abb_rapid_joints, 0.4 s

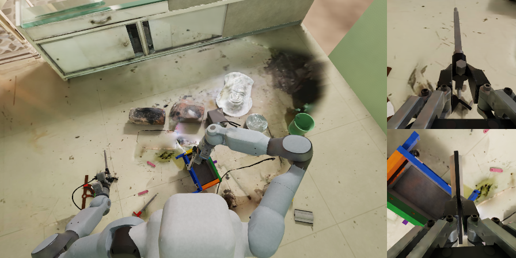R joints 28 57 -83 99 7 10 -53, 386 -9 313, -13 32 -94, 37 89 26, 5. L joints 90 -26 -5 -83 -78 -17 -14, 357 555 115, 74 22 -63, 31 -95 3, 19. Camera 46 15 1509, 41 -2 -91, 0 -100 2
T_ROB_R: MoveAbsJ [27.9,56.6,-83.3,98.7,6.8,10.2,-53.3], vmax, fine, tool0;
T_ROB_R: g_MoveTo 5.1;
T_ROB_L: MoveAbsJ [89.9,-26.5,-4.8,-82.9,-77.7,-17.0,-14.4], vmax, fine, tool0;
T_ROB_L: g_MoveTo 19.0;

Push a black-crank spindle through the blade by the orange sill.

T_ROB_R: g_MoveTo 0.0;
T_ROB_L: MoveAbsJ [94.7,-22.9,-1.5,-87.3,-72.0,-23.4,-10.1], vmax, fine, tool0;
T_ROB_L: g_MoveTo 4.7;
